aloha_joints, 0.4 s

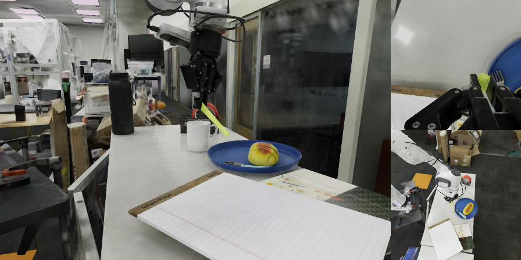R joints -5 22 -19 -120 0 132 60, 491 -244 158, -17 -4 -98, 98 7 -17, 15. Camera 34 -698 238, 68 70 -22, 72 -70 0
[-0.094, 0.378, -0.333, -2.090, 0.006, 2.312, 1.052, 0.17]

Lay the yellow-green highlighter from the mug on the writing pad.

[-0.045, 0.408, -0.449, -2.149, -0.134, 2.446, 1.299, 0.00]
